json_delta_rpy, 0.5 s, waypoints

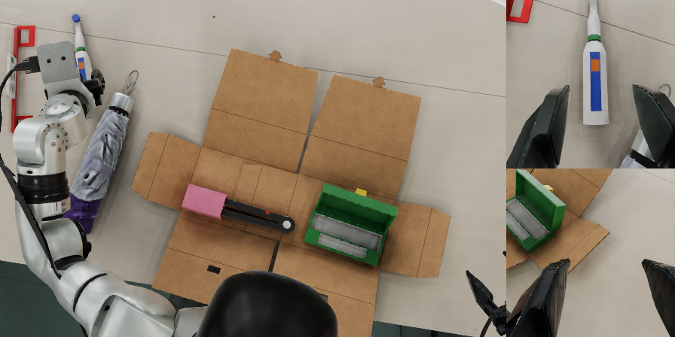R 218 -265 127, 57 58 -58, 71 -70 0, 56. L 310 395 56, 61 35 -71, 50 -87 0, 48. Camera 77 26 922, 21 7 -98, 33 -95 0

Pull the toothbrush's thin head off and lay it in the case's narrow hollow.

{"right": {"position": {"x": 0.1, "y": 0.1, "z": 0.1}, "rotation": {"roll": -0.1, "pitch": -0.1, "yaw": 0.0}}, "left": {"position": {"x": 17.1, "y": 13.8, "z": -42.9}, "rotation": {"roll": -0.1, "pitch": 0.0, "yaw": -0.1}, "grip": 0.58}}
